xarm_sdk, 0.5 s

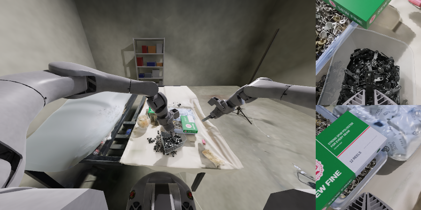R 453 -350 145, 39 29 -87, 59 -81 -1, 0. L 328 -77 114, 20 -32 -93, -85 -53 -1, 8. Base. Camera -119 25 621, 87 0 -50, 0 -100 0
right.set_servo_cartesian([453.5, -350.1, 145.2, -179.6, -29.0, 35.9])
right.set_gripper_position(0)
left.set_servo_cartesian([327.9, -77.0, 114.0, -179.6, -22.1, -58.2])
left.set_gripper_position(55)
base.move(0.0, 0.0, 0.0)

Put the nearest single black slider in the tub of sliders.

right.set_servo_cartesian([453.5, -350.1, 145.1, -179.6, -28.9, 35.9])
left.set_servo_cartesian([331.0, -93.8, 61.7, -180.0, -22.3, -58.3])
left.set_gripper_position(0)
base.move(-0.1, 0.1, 0.0)
